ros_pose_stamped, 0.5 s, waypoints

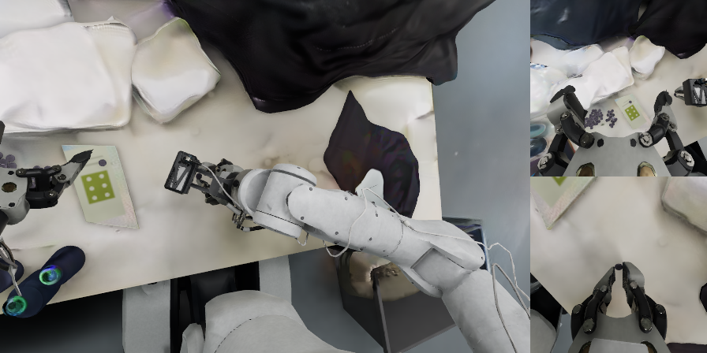R 300 104 57, 14 42 -90, 93 -36 -3, 12. L 357 342 262, 78 -22 -59, -29 -96 -3, 120. Camera 309 192 717, -1 -33 -94, 0 -94 33
right_pose: {position: {x: 0.3003, y: 0.1035, z: 0.0575}, orientation: {x: -0.805, y: -0.548, z: -0.178, w: 0.138}}
right_gripper: {position: 0.0121}
left_pose: {position: {x: 0.3571, y: 0.3424, z: 0.2617}, orientation: {x: 0.880, y: -0.135, z: 0.452, w: 0.054}}
left_gripper: {position: 0.1202}

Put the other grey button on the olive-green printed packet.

right_pose: {position: {x: 0.2896, y: 0.2325, z: 0.0430}, orientation: {x: -0.773, y: -0.581, z: -0.208, w: 0.150}}
right_gripper: {position: 0.0000}
